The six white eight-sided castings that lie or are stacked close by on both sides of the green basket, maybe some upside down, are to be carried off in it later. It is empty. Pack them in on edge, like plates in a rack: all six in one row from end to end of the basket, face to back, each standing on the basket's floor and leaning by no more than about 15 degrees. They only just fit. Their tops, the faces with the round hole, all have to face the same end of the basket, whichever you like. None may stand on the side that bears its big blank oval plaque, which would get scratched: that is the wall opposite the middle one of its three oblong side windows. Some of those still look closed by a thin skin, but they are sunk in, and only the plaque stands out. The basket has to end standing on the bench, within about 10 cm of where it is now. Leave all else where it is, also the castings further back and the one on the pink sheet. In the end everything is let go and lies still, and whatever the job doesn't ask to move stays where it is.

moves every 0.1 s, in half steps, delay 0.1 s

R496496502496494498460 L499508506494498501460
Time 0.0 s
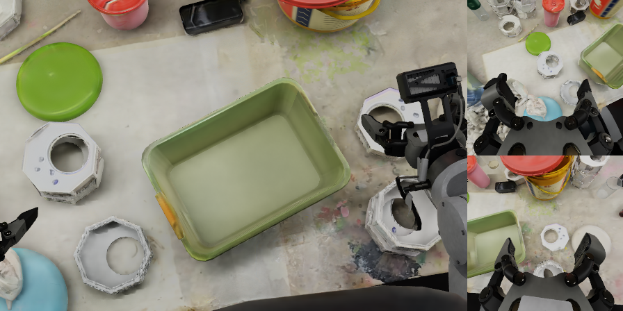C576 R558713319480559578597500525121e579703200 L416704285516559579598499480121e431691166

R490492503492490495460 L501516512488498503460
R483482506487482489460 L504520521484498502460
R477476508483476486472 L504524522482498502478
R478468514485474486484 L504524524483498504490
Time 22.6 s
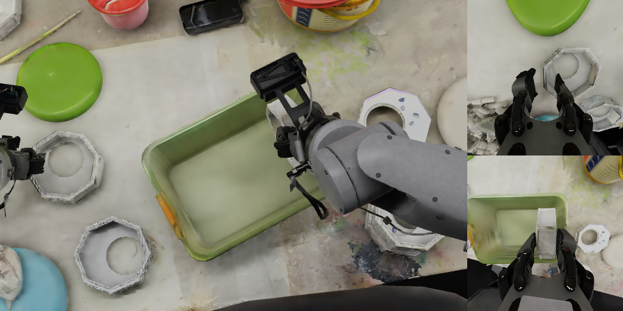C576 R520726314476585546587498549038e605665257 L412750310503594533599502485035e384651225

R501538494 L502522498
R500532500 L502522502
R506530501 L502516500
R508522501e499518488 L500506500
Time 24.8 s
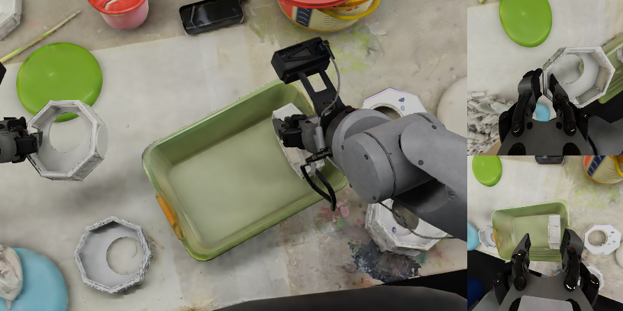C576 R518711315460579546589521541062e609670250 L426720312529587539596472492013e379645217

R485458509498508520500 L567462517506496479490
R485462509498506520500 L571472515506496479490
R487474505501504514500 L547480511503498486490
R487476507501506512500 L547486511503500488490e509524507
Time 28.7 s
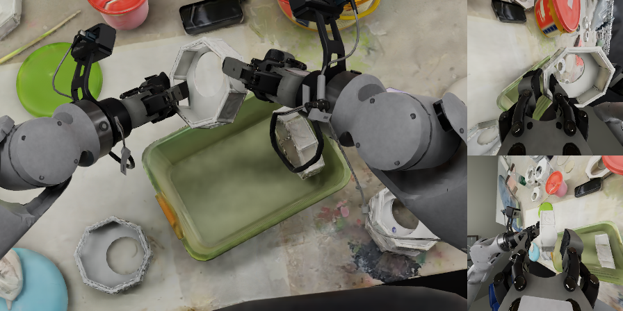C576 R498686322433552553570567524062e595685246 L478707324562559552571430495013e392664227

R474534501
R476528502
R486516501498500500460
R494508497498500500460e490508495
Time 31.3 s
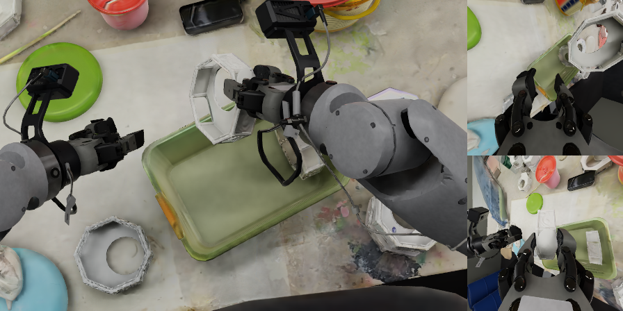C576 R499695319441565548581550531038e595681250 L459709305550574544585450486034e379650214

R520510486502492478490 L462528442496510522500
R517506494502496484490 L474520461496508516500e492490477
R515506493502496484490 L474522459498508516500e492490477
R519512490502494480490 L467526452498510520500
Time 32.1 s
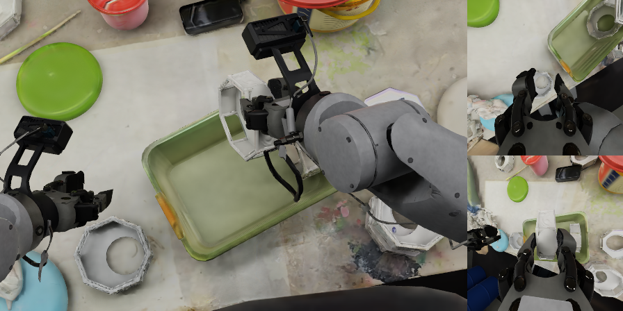C576 R505699314455576546587529539038e598675254 L447719288535586537593472477034e376643205

R519510488502492478490 L461538444496510524500
R515506495503496486490 L478526462497508514500
R515508493501496486490 L480528464497508514500
R517510492502496482490 L476534461498508518500
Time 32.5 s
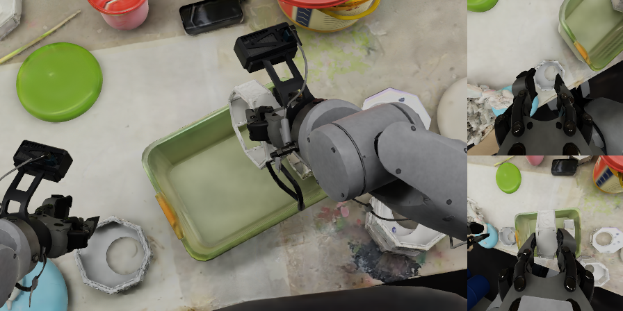C576 R507700312462581544588517544038e599671257 L441725280525590534594484471034e375640202

R515508491502496482490 L478536458496506516500
R513506493501496486490 L483528466497506512500
R511504495501496490490e509472513 L485520474497506510500
R510504497501498492490e509472513 L488518479499504508500
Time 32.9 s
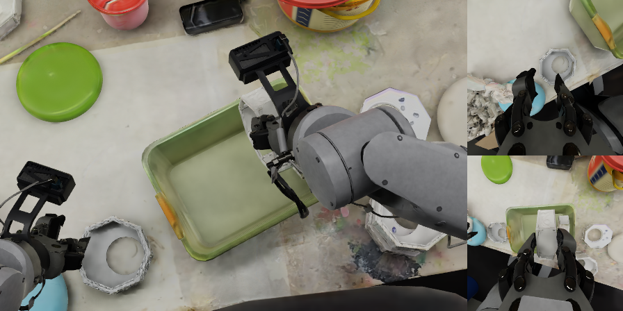C576 R510702310469584544588508547038e599668259 L437731273517593532594494467034e375639201

R510502501503498492490 L490516483499502506500
R508500499503498494490 L493512485497502506500
R506502499 L493508489
R506502499500500496490 L497508490500502504500
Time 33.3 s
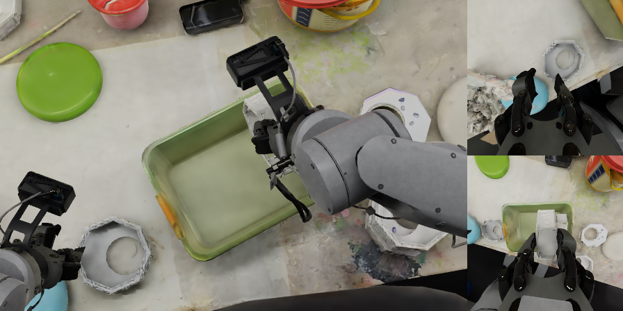C576 R511702309472585544587503549038e600664261 L434734270513594531594499465034e375639200

R506502499501500494490e505476511 L495508489
R506502499e505474511 L497508490500504504500
R508500503500500496490 L495508491
R506500503 L499506492
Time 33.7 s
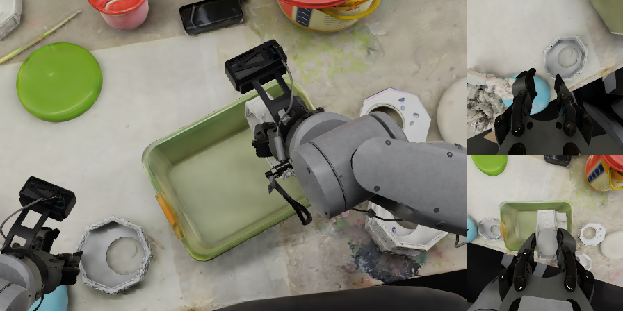C576 R512703309474586544587501549038e600661262 L433735269511594532593501463034e375639200

R504502502 L500502496
hold
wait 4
R498522500502500496490 L503514506
R496544500503500494490 L505528515
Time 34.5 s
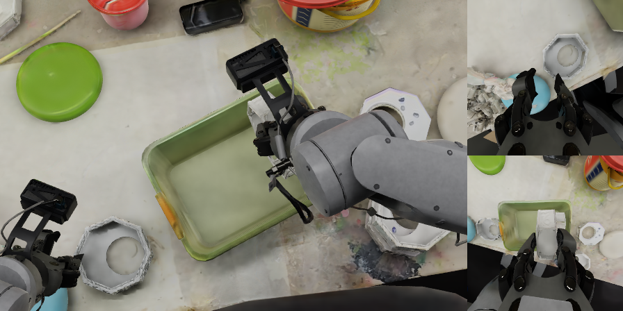C576 R512704310476586545587499549038e600662262 L433736269511594532593502463034e375641201

R492564495503500494490 L510548523
R492570495503500492490 L513558529
R495562493501498494490 L514552525
R492560495503498494490 L507542515
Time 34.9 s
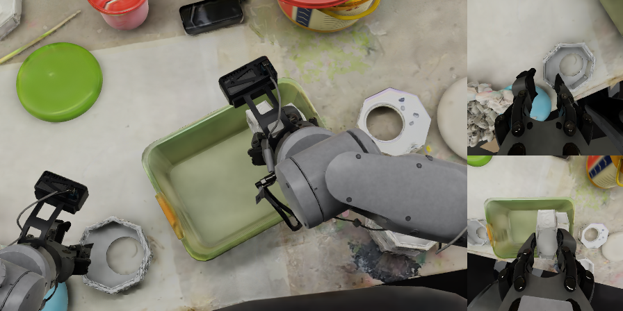C576 R511717309479586546587494549038e597666262 L435746274511594531593501463034e377649205

R492568497505500492490 L503540508
R493562491501500494490 L504532504
R495552493500500496490e484538482 L502528500
R498548500e486542477 L502528500
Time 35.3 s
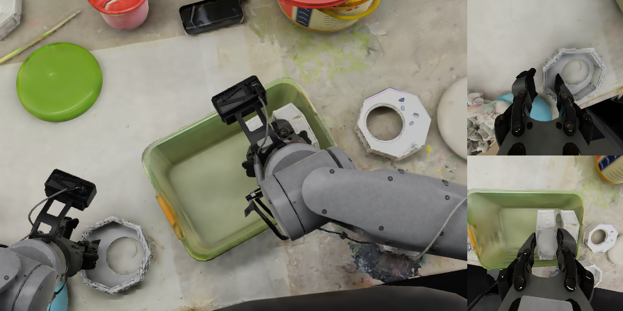C576 R510727309483586549587489549038e595670260 L436752276511594531593501463034e379653207

R500542496 L500518498
R506524501 L502506498
R509508507
R513504507
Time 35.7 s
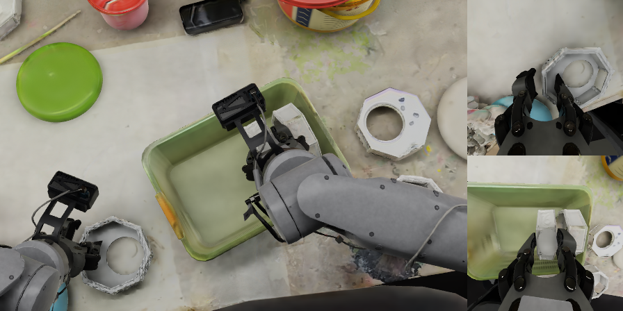C576 R511734309483586549586489549038e594675257 L436755275511594531593501463034e380655207

R511500507500500498514e501512488 L500500500500500500466
R506498505500500498506e499514490 L500500500498500500466
R498500498 L500500500498500500480
L500500500500500500488
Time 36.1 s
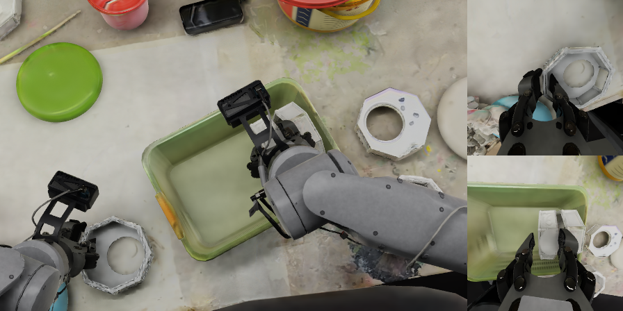C576 R512734310484586549586488549044e595676255 L436755275511594531593501463012e380655207

L500500500500500500488
L500500500500500500488
R500486500 L500480500
R500472500 L500458502
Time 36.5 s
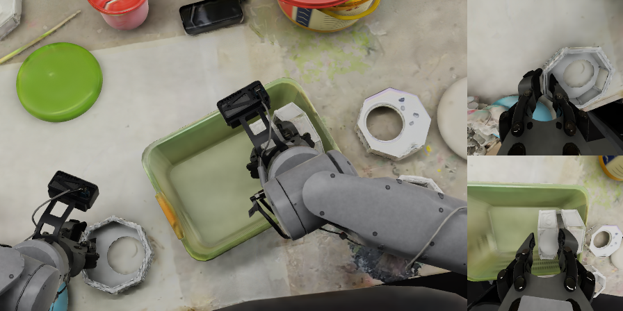C576 R512733309484586548586488549044e595676255 L436754275511595530593501463012e379653207

R498450504501502508518 L507422513503494490490
R497440506501504514518 L514398522504488478490
R499434508498508522512 L515388530505488472490
R497434510497510530500 L517386532505488472490e487454471
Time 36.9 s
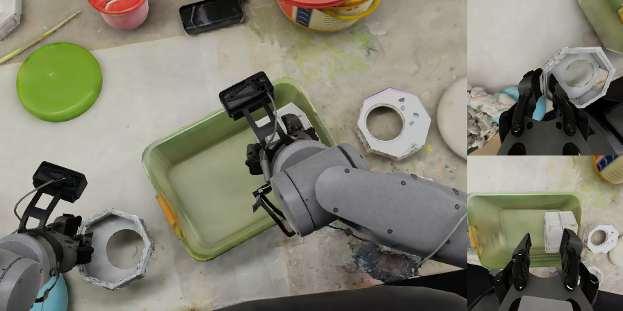C576 R511722310477585547588498547061e597675255 L439736277522592531594488469012e376646204

R497434512499512534500e520526464 L530398545507484471490e494478483
R497436510496512536500e512532461 L543412555505484468490
R495448510495510532500 L545438557505488472490
R495458514498508524500 L544456559504490476490
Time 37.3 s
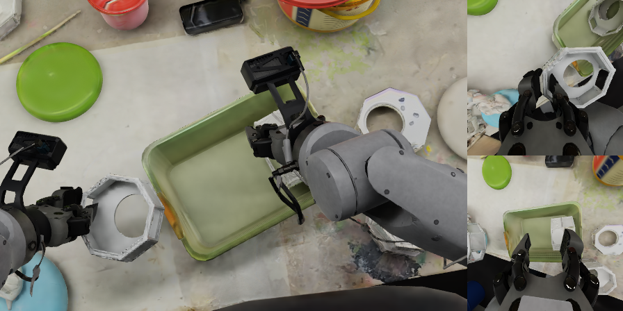C576 R509710312461579548589520540062e600679250 L446719287537585537593469479012e376643203

R493460511498508522500 L545466555504490478490
R495474508499504514500 L526476537503494486490
R493476509499504514500e485522484 L528484537503494488490
R489468511498506520500e480528482 L539484548502492484490
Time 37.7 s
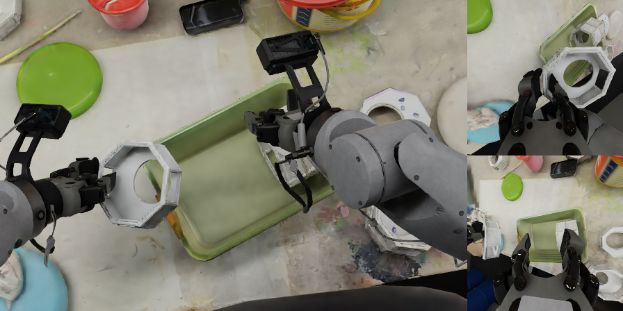C576 R508704314454574548588530537062e600681247 L452715294544580540590459483012e377648206

R487462513498508524500 L550480557502492480490
R491476507499506514500 L530486539503494486490
R491476509499504514500 L530486539503494486490
R487466513498506520500 L539486548502492484490
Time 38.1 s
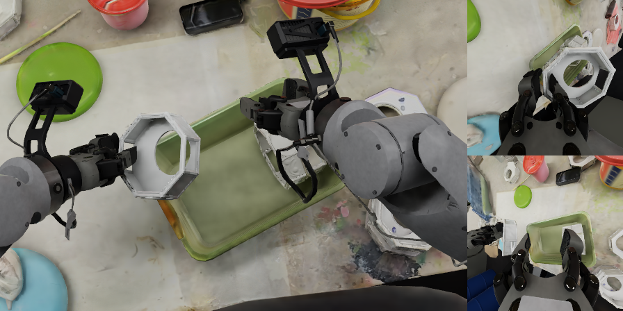C576 R506698315447569549585542533062e597685245 L460712303551575543585449487012e381656212

R488460519498508524500e469526487 L548482559504490480490
R493476511499504514500e473522487 L530486539503494486490e524536519
R491480509497504514500 L529488535501496488490e526534517
R489476509496504518500 L532488539501494486490
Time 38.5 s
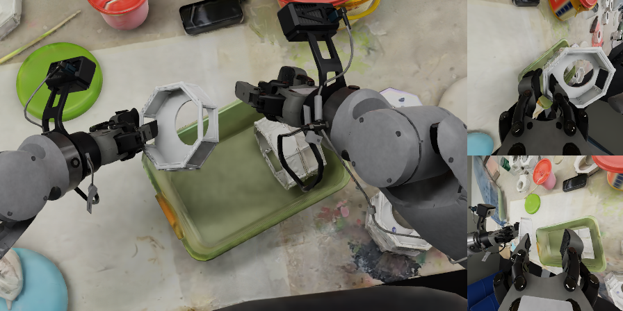C576 R503691318440562550579554529062e592688243 L468710313557568547579440491012e387664217

R491474511498506516500 L534488540501494486490
R493480509499504512500 L527488535501494488490
R493482507499504510500 L521488528503494492490
R497490506499502506500e479512492 L510492517
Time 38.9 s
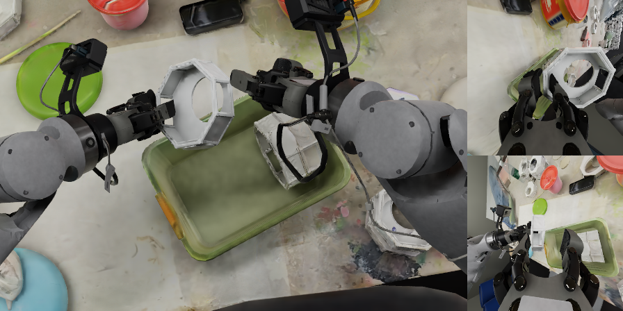C576 R502687320436557552575561525062e589690242 L474708319560563550575434494012e391668221

R498492504499502506500e477514492 L509492513500498496490
R496492504499502508500 L510494517501498494490
R496492504 L513492515503498494490
R498494504500502504500 L509492513
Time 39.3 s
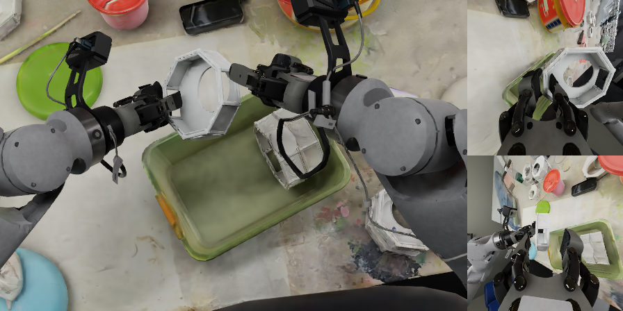C576 R501685321434555552573564525062e586692241 L476708322561561551573432494012e393670223

R498492504 L507492511500498496490
R498492504500502504500 L507494513
R498492504e481508494 L509494513502498496490
R500494504500502504500e479510494 L507494511
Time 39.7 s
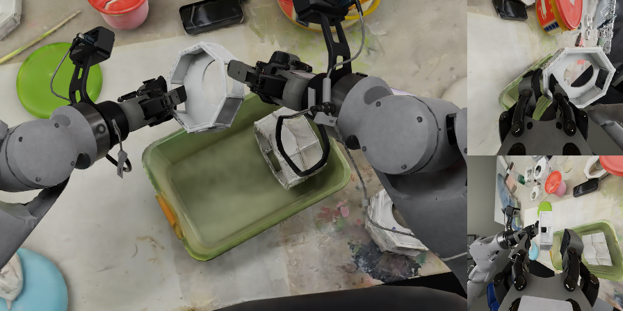C576 R501684321434553553572565524062e584693241 L477707324562559552571430495012e395671224

R496498502 L504496504
L500496504
L500496502
L502496502
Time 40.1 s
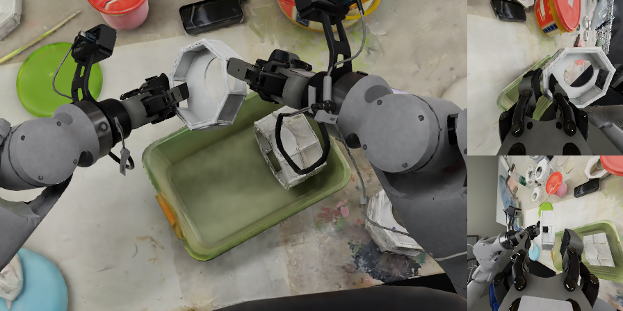C576 R500684322433552553571567523062e582694240 L478707324562559552571430495012e395671224

L502496502
L500496502
L500496502
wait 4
R492508501
R484518502
R476528500
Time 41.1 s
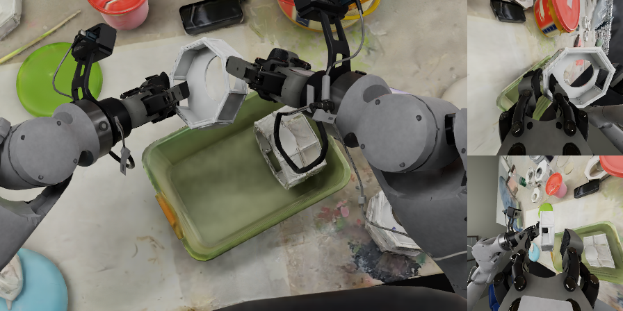C576 R499685322433552553571567523062e581694240 L478707324562559552571430495012e395671224

R472530501
R472528499
R476524500498498500500e473510491
R486514499498498500460e479508494
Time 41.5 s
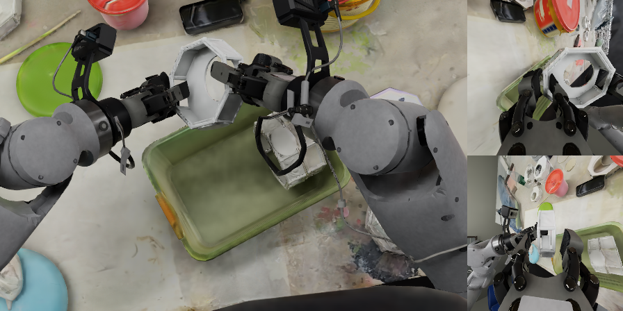C576 R494691323434553553571566524062e578695238 L478707324562559552571430495012e395671224

R494504497498500502460
R500500500500500502460
R498500500500500500463
R498500498500500500463
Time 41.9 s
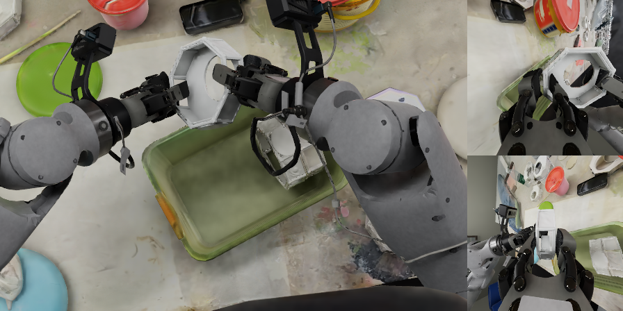C576 R494691323433552553571567523038e576696238 L478706324562559552571430495012e395671224

R498500498500500500463
L500500500498500500519
L500500500498500500519
L500502500500500500514
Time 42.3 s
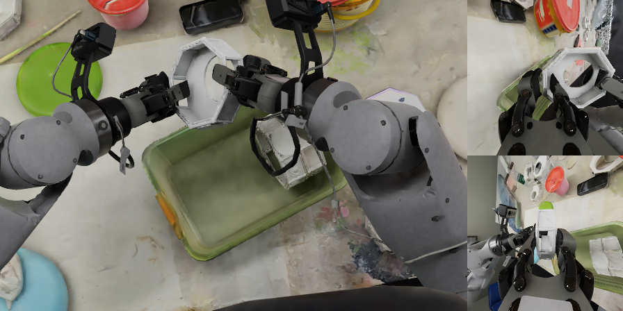C576 R494691322433552553571567523038e576696238 L478706325562559552571430495027e395671224

L500504498
hold
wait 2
L484488494
L469472491
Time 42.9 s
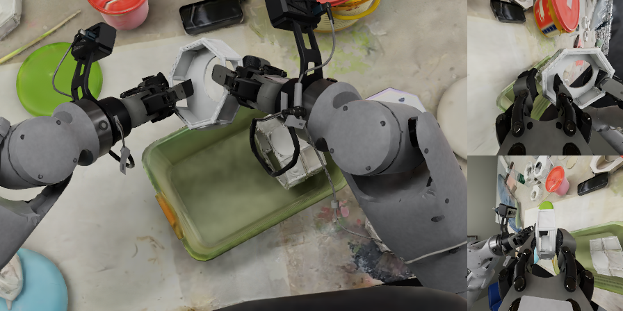C576 R493691322433552553571567523038e576696238 L477706324562559552571430495029e394670224

R502504496501498494490 L457464492501508508533
R507508491501494486490 L457466490500516516533
R510508485502492480490 L464472496504522522521
R512510485502492478490 L472482499504526524505
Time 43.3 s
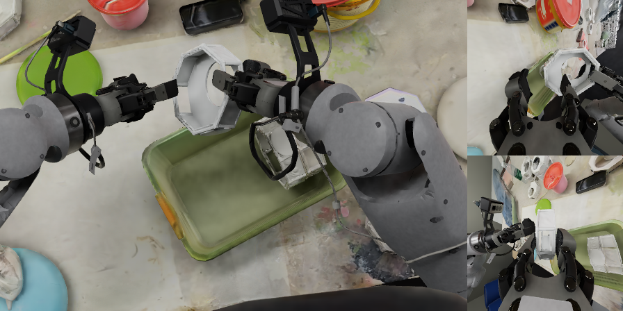C576 R494693320436558551575561526038e578695240 L469700322561565545576437487061e390664225

R512510483502492478490 L474488499503526526500
R512510483502492478490 L472488501503526526500
R512510483504492476490 L476486500501526526500
R512512485504492476490 L474486499503524526500
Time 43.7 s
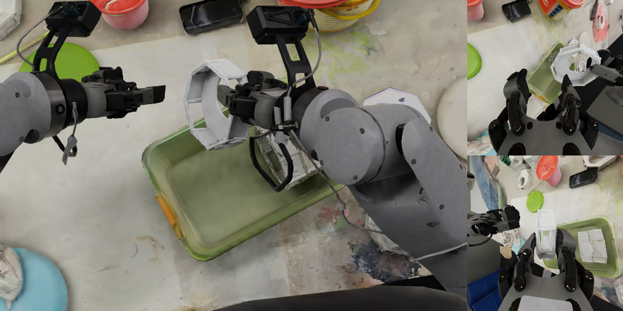C576 R496695317442566548581550530038e582692244 L465698321557574536582451472062e389658229

R512512485502492476490 L478486500503526526500
R512510485502492476490 L476488498501526526500
R512508483504490478490 L478486500504526524500
R512510483504490478490 L476486500503526526500
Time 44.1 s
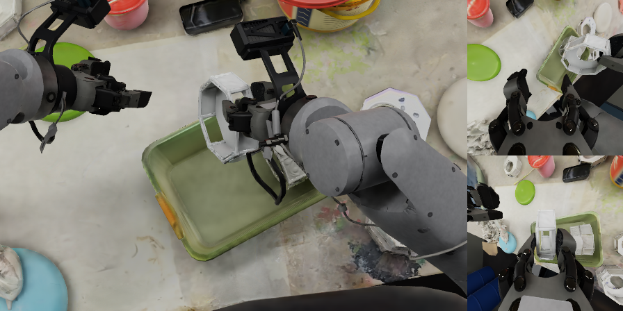C576 R498698313451574546586535536038e585687248 L460696320547584527583467455062e390653235

R514512485502492476490 L476488498501526526500
R512510485502492476490e523460534 L478486500501528526500
R512510485504492478490e525456535 L476488500503526526500
R515510487504492478490 L478488500504524524500
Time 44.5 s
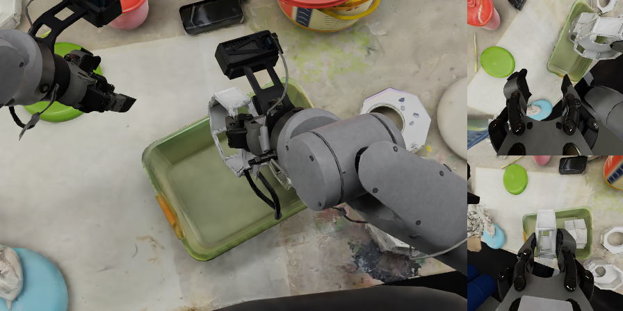C576 R500700309460580544588521542038e588682253 L455694319535592519577484438062e392648239

R511506493503496486490 L488492499501516514500e499462512
R507502495503496488490 L490492499501512512500e497458512
R509506493501496486490e512466523 L480492500502514516500
R507504493501496488490e514460525 L484492500501514514500
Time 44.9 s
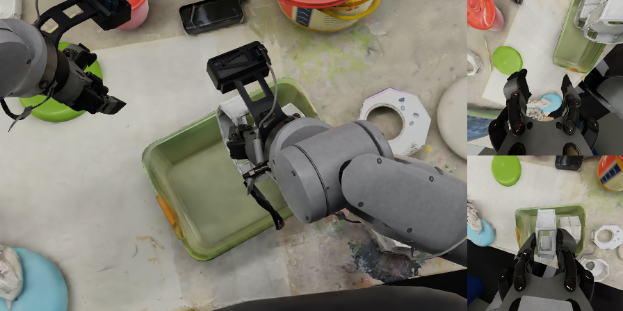C576 R502702307467584544588511546038e590677257 L452693318526595517570493429062e392642242

R510502499503496488490 L490496499501510510500
R508502497503496490490 L492496499501510510500e497464506
R509504495501498488490 L492496497501510510500e497458506
R509504495501498490490e506464521 L486492501501508510500
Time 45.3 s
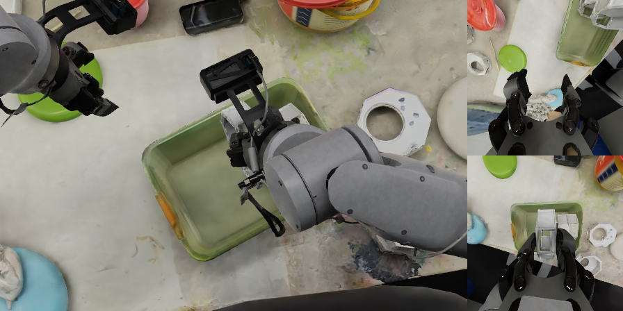C576 R503703305473586544587502549038e591671261 L450692318519597515564500423062e392638244

R506502501503498494490e507474515 L492496499500504504500
R506498505
R502498504
R502498502
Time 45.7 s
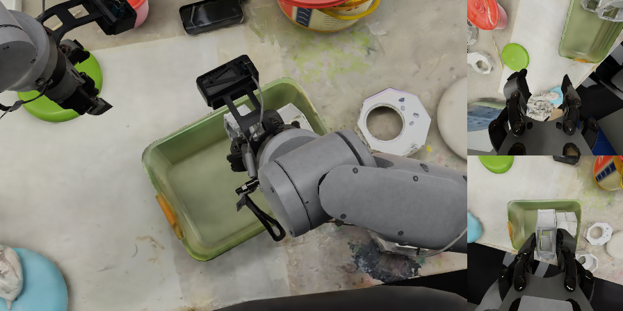C576 R504703304475586544587500550038e592668263 L449692318517597515562501422062e392635244

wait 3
R500522502500500498490
R498544500503500494490
R496566496503500492490
R493572493503500492490
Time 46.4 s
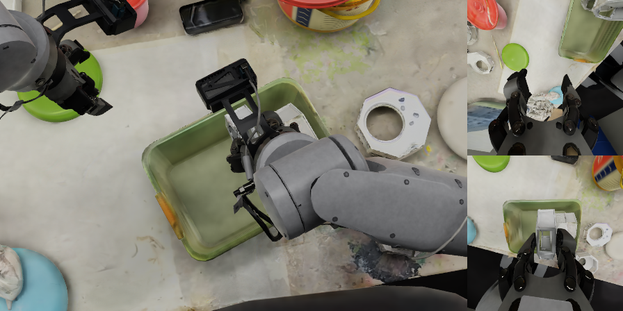C576 R503710305478586547587496549038e591670262 L449692318517597515562501422062e392635244

R495560493501500494490e490514495
R495560491501500494490
R494568497503500492490
R495560493501500494490
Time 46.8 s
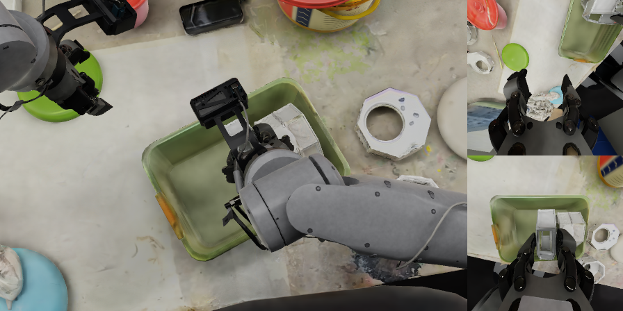C576 R503723305482586549587491549038e589673260 L449692318517597515562501422062e392635244

R497548494500500496490
R498544498
R502536498
R508524501e500524478
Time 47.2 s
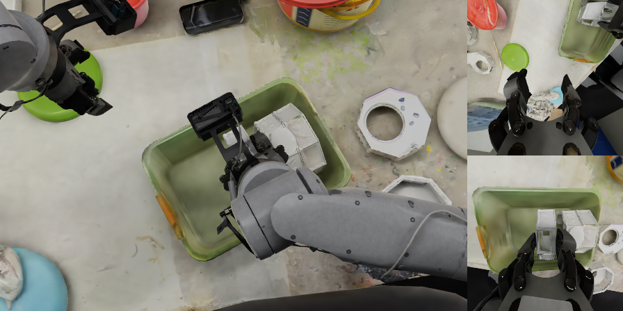C576 R503731304483586549587489549038e588677258 L449692318517597515562501422062e392635244

R512510505e504520480
R514508503
R510502503500500500514
R504500502500500500506
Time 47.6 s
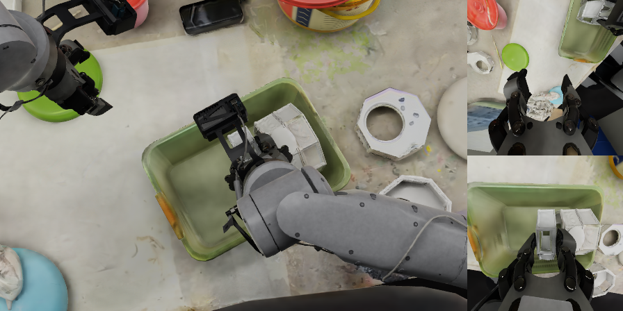C576 R505733305484586549587489549038e588680256 L449692318517597515562501422062e392635244

R498500500
hold
hold
hold
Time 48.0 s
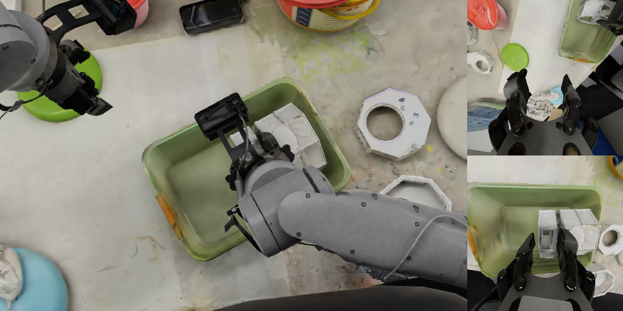C576 R505733305484586549587489549044e589679256 L449692318517597515562501422062e392635244

hold
R500486500
R500468500
R519458496500498500491
R541458494498498500491
R561474490496498500494e557490478
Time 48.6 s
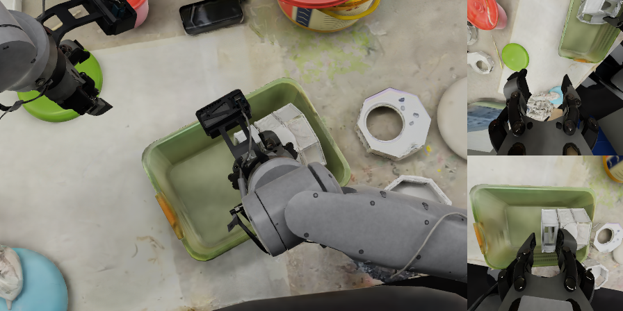C576 R507727304483586548586489550038e591677256 L449692318517597515562501422062e392635244

R571486489496498500500e564494466
R576498482494498499500
R554500487
R553498489498500500500
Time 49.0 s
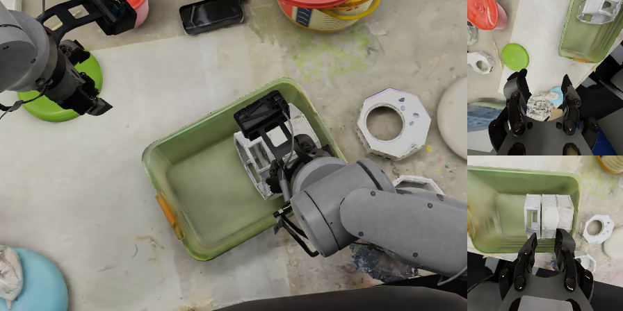C576 R519724302482588545585491552035e603675251 L449692318517597515562501422062e392635244

R564496484496496500500
R578494486496498500500
R555496492
R553498489496500498500
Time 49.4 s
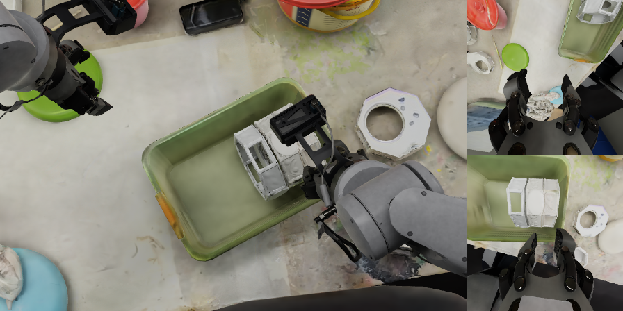C576 R531723299481589542584493554035e613671244 L449692318517597515562501422062e392635244

R562498484494496499500e552460467
R576496486496498500500e561450458
R559496492
R557498490496500498500
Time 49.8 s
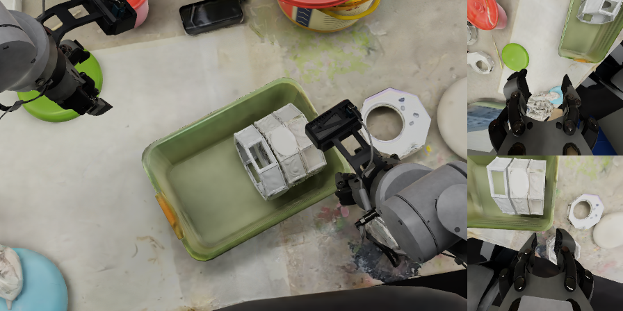C576 R544722296480590539583494556035e624663236 L449692318517597515562501422062e392635244

R564500484494496499500
R578500486
R555500490498500498500
R556504488496498498500
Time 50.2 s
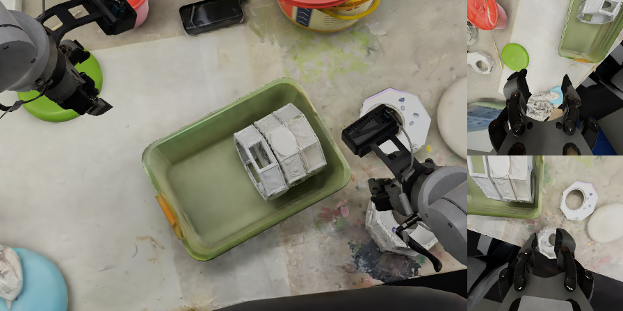C576 R555722293479591536582496558035e631655229 L449692318517597515562501422062e392635244

R564506484494496499500
R580510484494500497500
R559506492
R555512490496500496500
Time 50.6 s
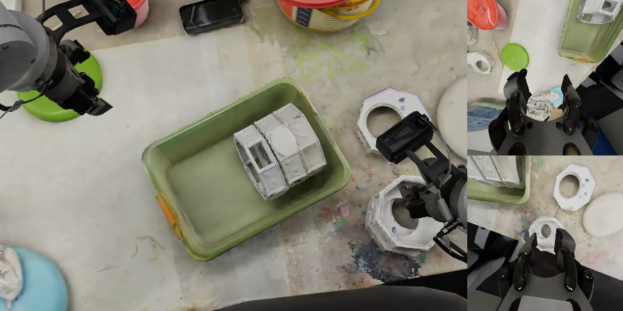C576 R567723291479592532580498559035e635646222 L449692318517597515562501422062e392635244

R554514487496496500500
R558516488
R552514487496500498500
R539512488
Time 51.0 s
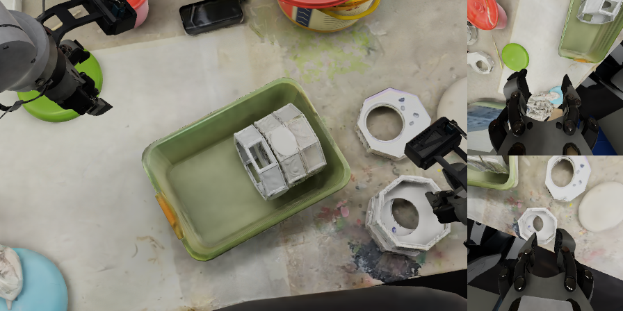C576 R576725289477593530579499562035e637640217 L449692318517597515562501422062e392635244

R531510493
R525510492496500498500
R521508492
R517506494
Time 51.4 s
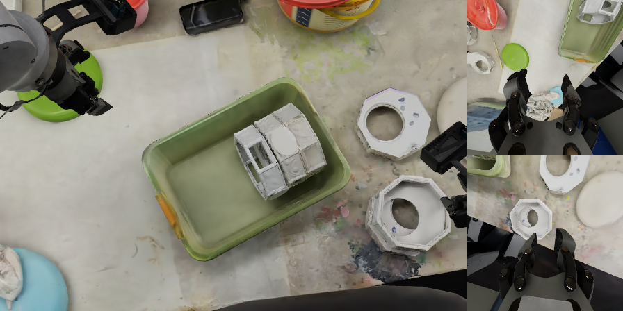C576 R580726288478593529579499562035e638637215 L449692318517597515562501422062e392635244

R515506495
R515506495
R515506493
R513506495498500500500
